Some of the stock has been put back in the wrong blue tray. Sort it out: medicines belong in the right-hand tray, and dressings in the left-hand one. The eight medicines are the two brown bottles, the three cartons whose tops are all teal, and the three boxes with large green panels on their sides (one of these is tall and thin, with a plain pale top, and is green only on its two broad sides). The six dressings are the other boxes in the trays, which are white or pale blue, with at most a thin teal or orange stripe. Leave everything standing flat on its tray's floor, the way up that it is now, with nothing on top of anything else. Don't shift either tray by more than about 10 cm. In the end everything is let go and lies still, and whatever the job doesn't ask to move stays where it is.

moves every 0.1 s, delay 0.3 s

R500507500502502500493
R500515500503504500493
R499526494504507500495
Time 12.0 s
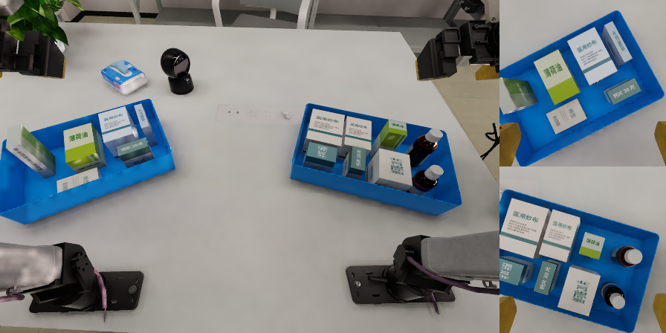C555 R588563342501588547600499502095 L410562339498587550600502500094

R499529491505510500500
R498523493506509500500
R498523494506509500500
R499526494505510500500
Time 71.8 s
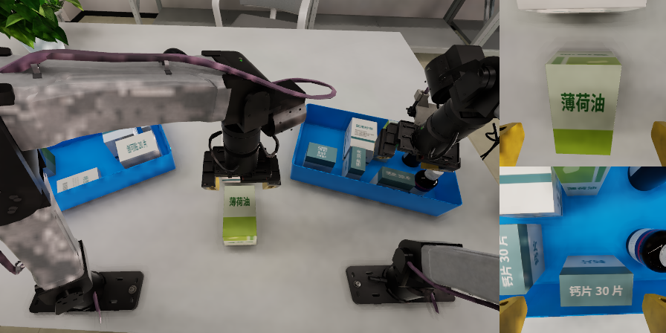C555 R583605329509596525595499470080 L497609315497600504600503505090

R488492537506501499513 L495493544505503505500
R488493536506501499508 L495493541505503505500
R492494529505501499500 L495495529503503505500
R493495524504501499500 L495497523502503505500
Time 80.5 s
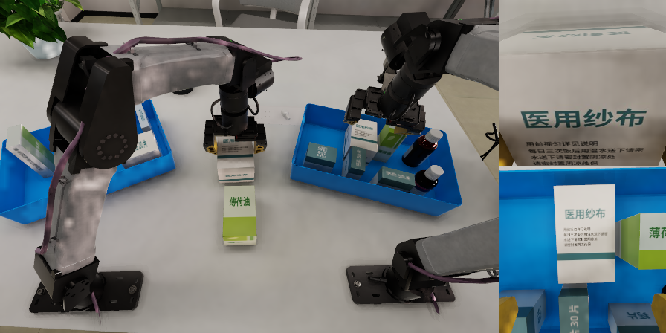C555 R574602351510594531596499471093 L493623347499600496600501504094

R499531501503501500500 L500496500
R499530503504501500500 L500496500
R499530503505501501500 L500496500
R499529503506501501500 L500496500
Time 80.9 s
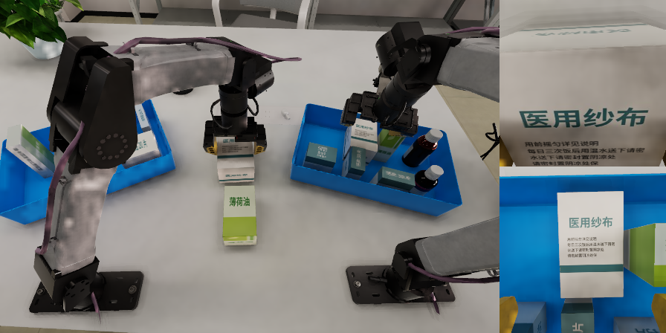C555 R573607353511593535596500471093 L493624347499600496600501504094

R499527501506500501500 L500496500
R499525500505500501500 L500496500
R499519499504500500500 L500496500
R499514497 L500496501
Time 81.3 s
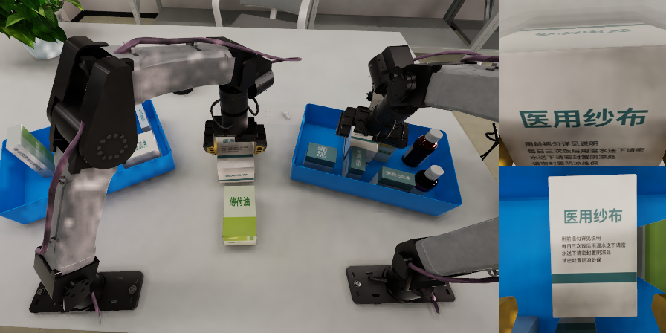C555 R574616353511592538596501471093 L493624347499600496600501504094

R500510496501500500500 L500496501
R500508494 L500497501
R500505495499501500460 L500498501501500499460
R501505494499501500460 L500498501501500499460
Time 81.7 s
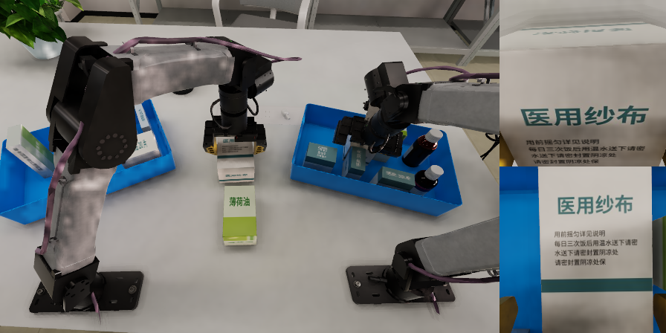C555 R573622352511591540596502471093 L493623347499600496600501504094

R500506494499501500460 L501498501501500499460
R500506494499500500460 L501498502501500499460
R500506494499500500460 L501498502501500499460
R500506494499500500460 L501498502
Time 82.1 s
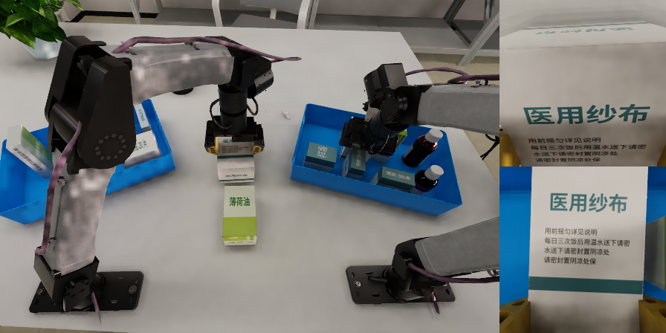C555 R573622352511591541596502471062 L493623347499600495600501504084

R500506494 L501498502
R500506494 L501498502
R501497489496501500490 L498487498500500501490
R502489484493501499490 L494477494498500502490
R503471481491501499490 L486459495498499502490
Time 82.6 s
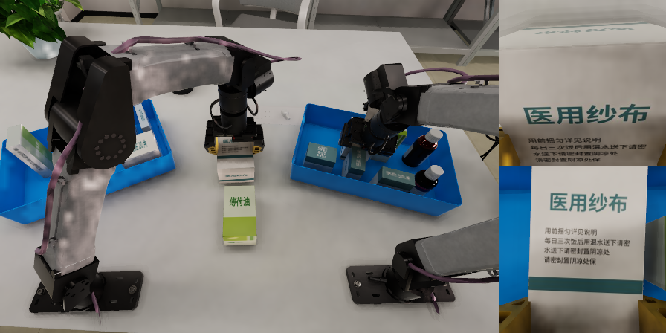C555 R573622352511591541596502471062 L493623347499600495600501504084

R502453482492500499490 L479446497499498502490
R501435489496500500490 L464442500500496500490
R500427493 L452444502500494500490
R487442492498499500490 L448458502500494501490
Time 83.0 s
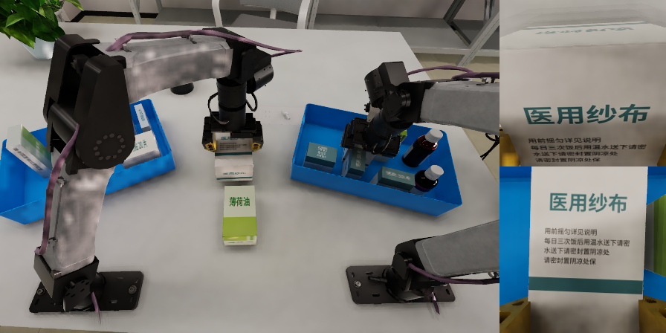C555 R574619349512593536596499471062 L491617346498600494600502504084

R474461489498497500490 L452469502500495501490
R466477486497496500490 L458479502500497500490
R464487487498497500490 L458490502500498501490
R464489492500499500490 L455497502499497501490
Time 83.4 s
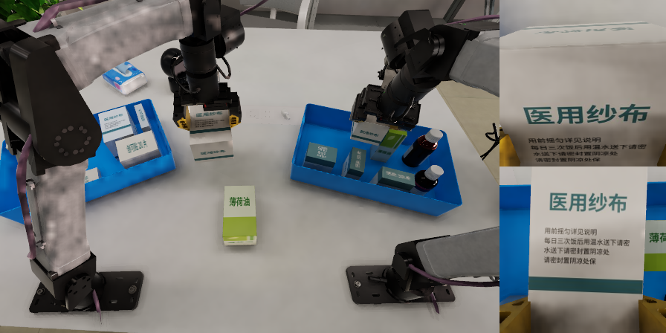C555 R571599351511592539596500472062 L478600348500600497599500512084

R462494495501499500490 L455500504499497501490
R475495498 L470501505
R476495498501501499490 L471501505501499500490
R473494497501501499490 L468502504501499501490
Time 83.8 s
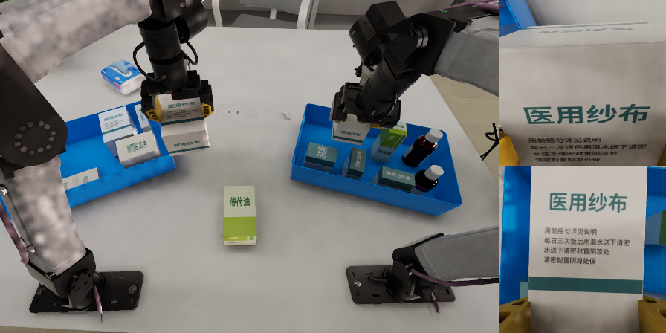C555 R557596347507592538598500481062 L463595349501600497598500518084

R463494496501499499490 L460502504501498501490
R472494497 L467501506502498500490
R475495497501501499490 L466501506502498501490
R474495496501501499490 L465502506501498501490
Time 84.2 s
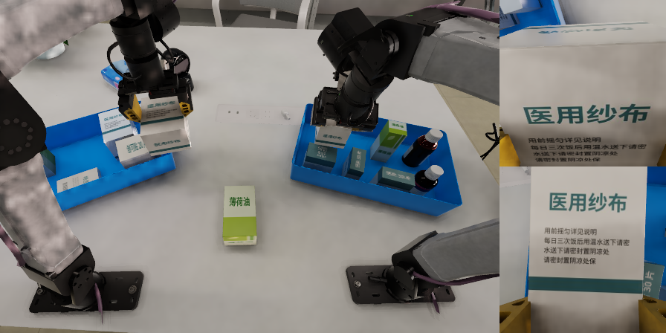C555 R546597345506592537599500485062 L452595349501600496598500522084

R465495495501499499490 L460503505501498501490
R473495497 L467503505
R474495498501500499490 L466502504501498501490
R472496497501500498490 L464501505501499501490
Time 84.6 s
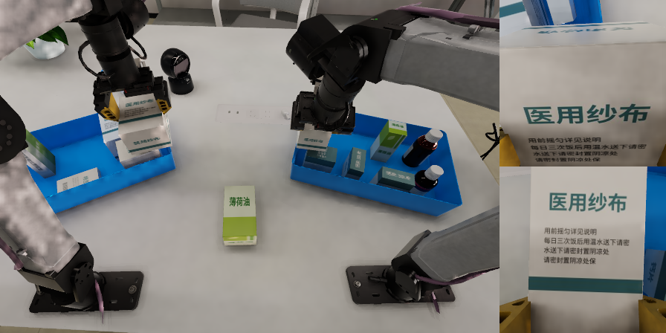C555 R536598343505593537599499488062 L440595350501600496596500527084

R464496496501498498490 L458502505501498501490
R472496497 L466502504
R474499498501500499490 L467502503500499501490
R473501499501500500490 L465502503500499501490
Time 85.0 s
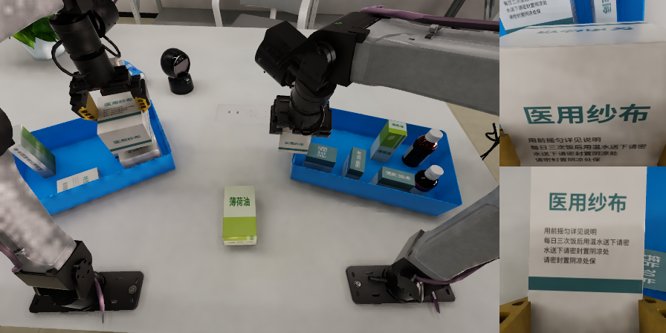C555 R524598341504593537600499492062 L428595351502600497595499531084

R464504498502498500490 L459502504500498501490
R471502499 L465502504
R472507501502499501490 L465502506499498501490
R472511503503500502490 L464504507499499501490
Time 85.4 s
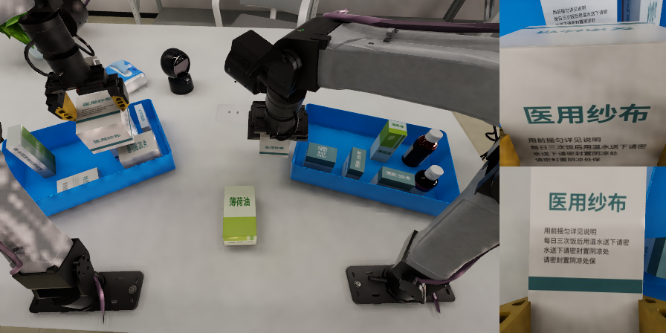C555 R514600340502593537600499496062 L417595351502600497593499536084

R468516503503499502490 L460506508498498501490
R472513503503499502490 L465509506497498501490
R476510503503500502490 L470510506497499501490
R481507505503501502490 L476510506498500501490
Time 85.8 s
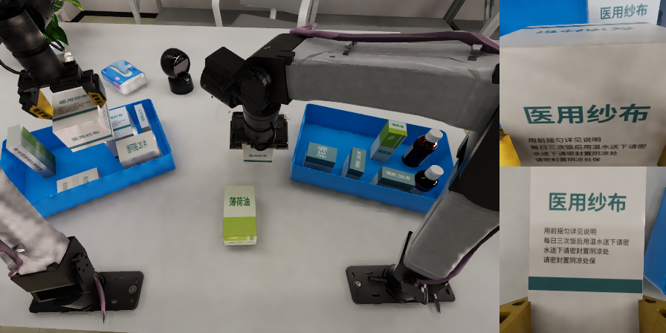C555 R505606338501593536600499500062 L405594351502600499592498540084

R483506505503501501490 L477509507
R485506504 L478509507499500501490
R488504504503500500490 L480509507
R491500505 L486509507
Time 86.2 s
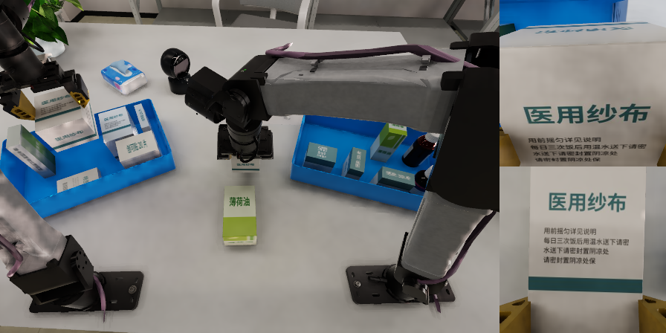C555 R498612337500593536600499502061 L396594352502600499590499543084

R494500505 L489511507498500500490
R496502504502501499490 L491513507
R498505503 L491515506
R499507501 L490516506
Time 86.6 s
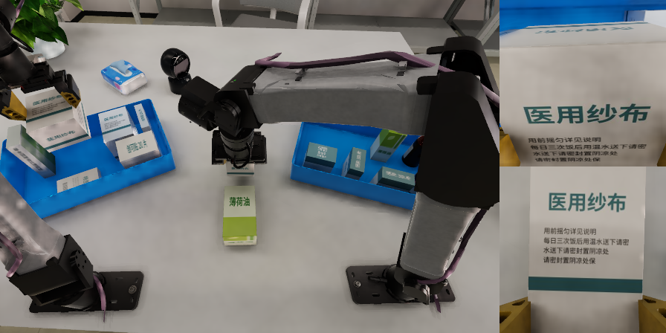C555 R495615336500593536600499503061 L392595352502600499590499544084

R500507501501500497490 L491517506
R501506501 L493517505
R502506501500501497490 L494516505
R503504502 L495514505
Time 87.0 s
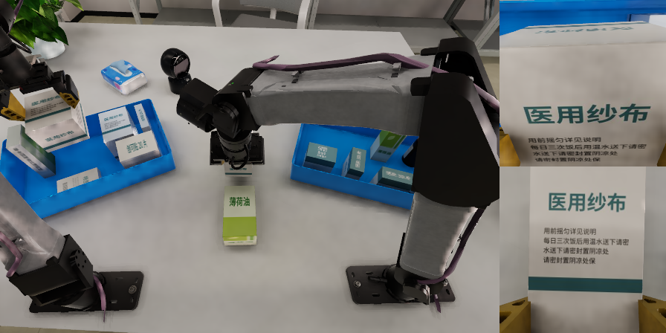C555 R494616336499593537600500503061 L390596352502600499590499545084

R503502502 L495514504
R503502502 L496514504497500500490
R503502502 L496514504497500500490
R503502502 L496513504497500500490
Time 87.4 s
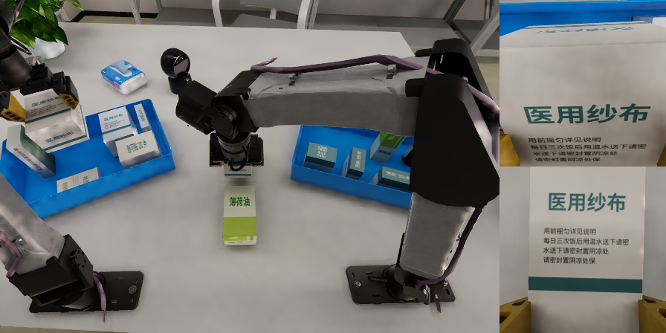C555 R494617336499593537600499503061 L390596352502600500590499544084

R503502501 L495513504497500500490
R503502501 L495513504497500500490
R502501501 L495513504
R502500501 L496513504
R502500501 L495513504
R502500501 L495513504
R502500501 L495513504
R502500501 L495513504
R502500501 L495513504
R502500501 L496512503
R502500501 L497507503
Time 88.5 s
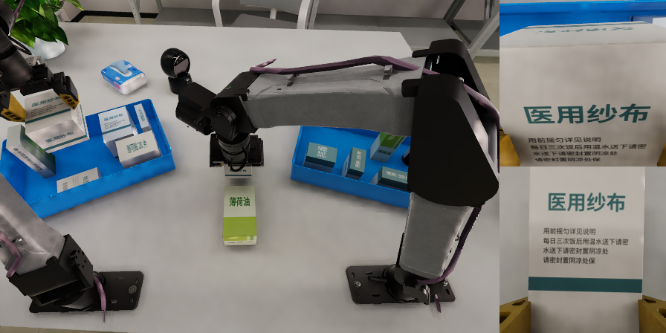C555 R494617336500593537600499503061 L390597352502600499590499544084

L498502501
hold
R500498501
R500498501
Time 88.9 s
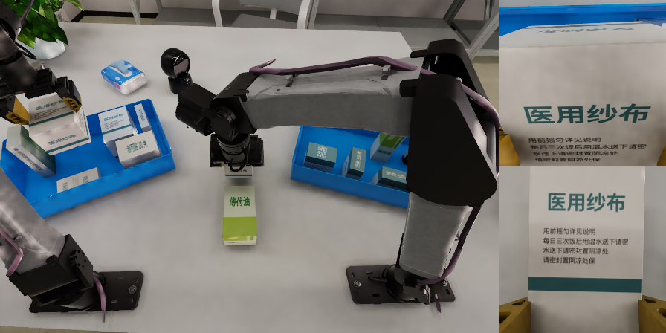C555 R494618337501593537600498502061 L389600353502600497590499544084

R500498500
R499498500
R499498501
R497500502501499501490 L500507501
R496503502502499502490 L501513502
R496507502503498502490 L500521504501502500490
R497511501503498501490 L499525507
R499513499502497500490 L498531508503502501490
R499511498502497500490 L498536509504501501490
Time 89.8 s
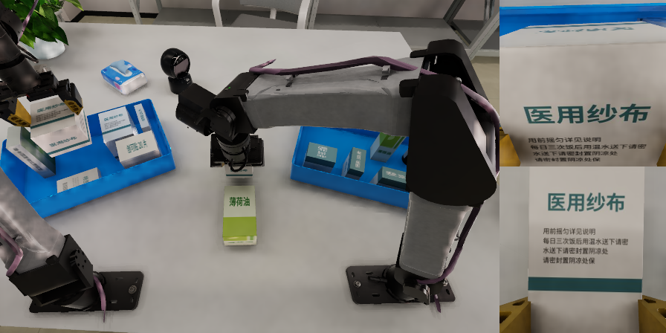C555 R494618337501593538600498502061 L389602353502600496590500544084

R498510498502497500490 L499534506503501501490
R499509497501496499490 L499527505503501501490
R499507498501496499490 L499521506504500501490
R499507498501496499490 L500520505503500501490
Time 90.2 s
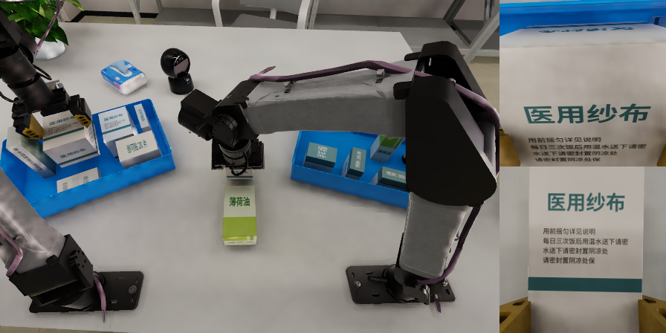C555 R495621337501592539600498502061 L389613353502600495590500543084

R500508497501497499490 L500516502
R500508497501497499490 L501512501
R500507497500497499490 L501506501501500500490
R499505497500497499490 L501502500
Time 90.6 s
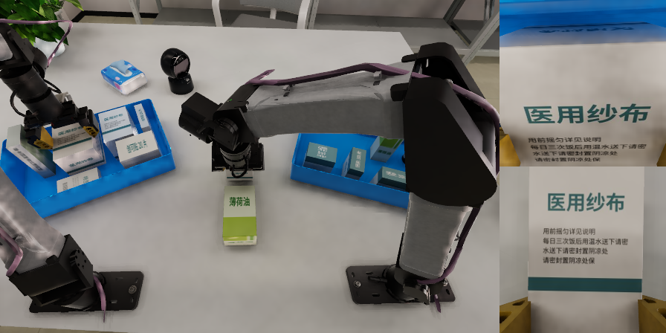C555 R495622337501592540600498503061 L389621353502600496590500543084

R499504497500497500527 L502502499500500500514
R499504497500497499527 L502502499500500500511
R499505497500497499524 L502502499500500500510
R500505497500497499500 L502501500
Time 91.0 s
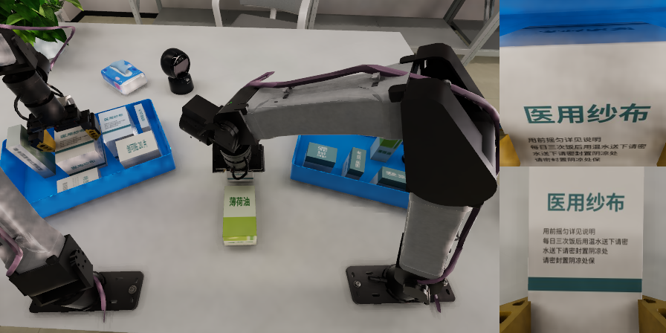C555 R495622337501592540600497503062 L389623352502600496590500543084

R499505496500497499500 L502500500
R499505496500497499500 L502500500
R500505496499497499500 L502500500
R500505496499497499500 L502500500
